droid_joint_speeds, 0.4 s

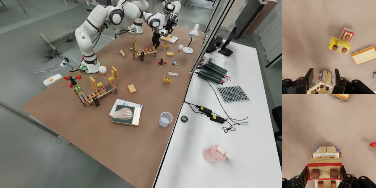R joints 54 49 -5 -67 5 112 -1, 468 56 121, -2 -4 -100, 78 -63 1, 64. L joints -55 11 40 -126 -47 127 -68, 504 302 171, -6 -48 -87, 100 -7 -3, 47. Camera 865 -1173 860, -23 55 -80, 89 46 6

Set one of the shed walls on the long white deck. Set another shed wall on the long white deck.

[0.00, 0.02, 0.00, 0.01, 0.00, 0.01, 0.00, 0.74, 0.00, 0.00, 0.00, 0.00, 0.00, 0.00, 0.00, 0.47]
